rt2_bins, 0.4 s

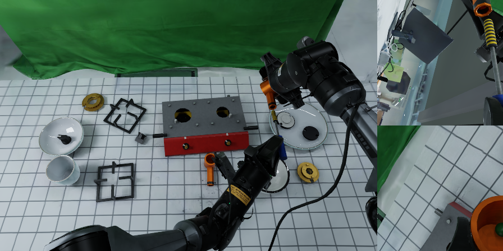R 487 -196 179, 46 -4 -89, -76 -54 -37, 48. L 312 -168 199, 76 -64 12, 19 40 89, 14. Camera 89 18 676, 49 1 -87, 1 -100 0

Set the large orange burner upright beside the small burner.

0 126 129 128 128 128 129 244 123 166 119 197 107 148 255
